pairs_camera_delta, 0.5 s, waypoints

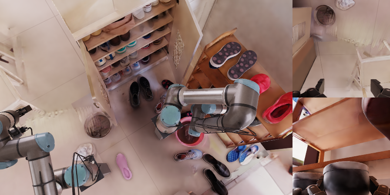R 630 76 1409, 86 5 51, -12 -95 30, 81. L -620 76 1017, -24 -12 96, -86 49 -16, 87. Camera 1979, 0 -30 -95

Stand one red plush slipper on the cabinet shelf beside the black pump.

R: position x=-7 y=-4 z=-17 rotation rx=+0.0 ry=+0.0 rz=-0.1 grip=+7 | L: grip=+1
